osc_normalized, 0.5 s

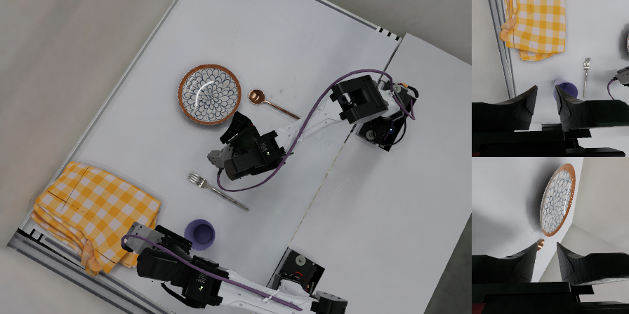R 363 -37 73, 77 -28 -58, 54 -19 82, 42. L 334 365 210, 64 1 -76, 1 -100 0, 42. Camera 201 229 1224, 10 -14 -98, -86 -51 -1

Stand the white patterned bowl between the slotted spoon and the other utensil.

[0.152, -0.023, -0.234, 0.000, 0.000, 0.000, 0.12, 0.000, 0.000, 0.000, 0.000, 0.000, 0.000, 0.12]
